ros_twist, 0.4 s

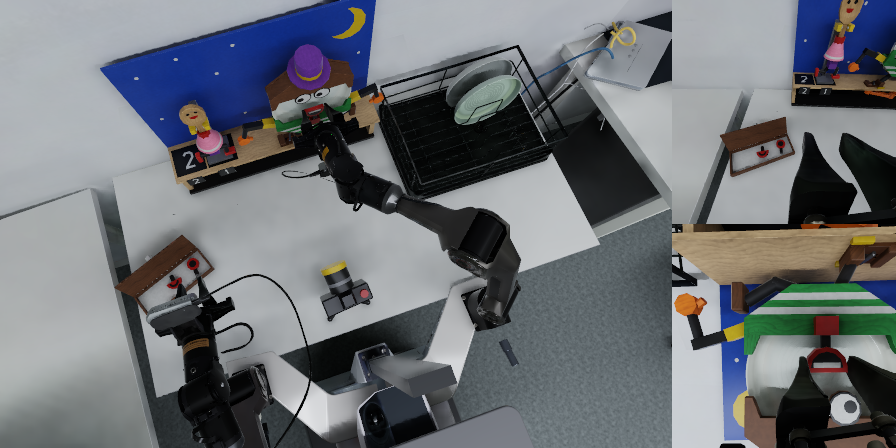R 504 -37 260, 94 3 -34, -3 100 2, 43. L 214 307 265, 89 4 -46, 4 -100 -1, 32. Camera 23 72 1080, 26 -8 -96, -32 -95 0

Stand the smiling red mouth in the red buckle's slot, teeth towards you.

right_twist: {linear: {x: 0.000, y: 0.000, z: -0.002}, angular: {x: -0.01, y: 0.00, z: 0.01}}
right_gripper: {position: 0.000}
left_twist: {linear: {x: 0.000, y: 0.000, z: 0.000}, angular: {x: 0.00, y: 0.00, z: 0.00}}
left_gripper: {position: 0.033}
